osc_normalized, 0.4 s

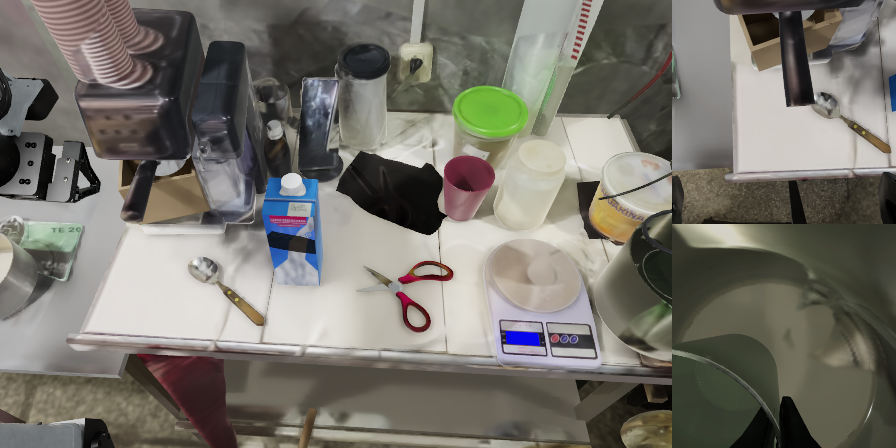R 322 -466 96, 30 16 -94, 17 -98 -11, 5. L 274 401 317, 49 -1 -87, -3 -100 0, 98. Camera -86 16 721, 61 7 -79, 7 -100 -4

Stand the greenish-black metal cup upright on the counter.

[-0.023, -0.011, 0.146, 0.004, 0.009, 0.000, 1.00, 0.000, 0.000, 0.000, 0.000, 0.000, 0.000, -1.00]
